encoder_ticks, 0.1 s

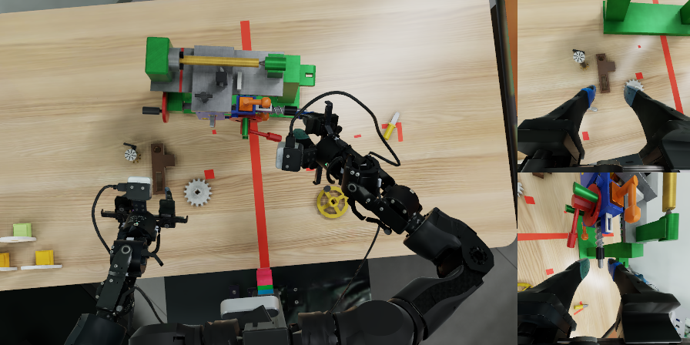R joints 40 50 -59 101 12 24 -29, 365 -90 209, 61 42 -67, 78 -15 61, 28. L joints 14 -46 19 100 -45 10 28, 272 205 92, 64 -15 -76, -16 -98 6, 47. Camera 175 0 1470, 8 -1 -100, -9 -100 0
2503,2618,1378,3194,2184,2324,1713,28,2212,1529,2268,3181,1538,2163,2362,47

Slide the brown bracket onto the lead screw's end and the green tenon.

2505,2617,1375,3196,2184,2325,1701,29,2161,1566,2300,3147,1559,2206,2422,48
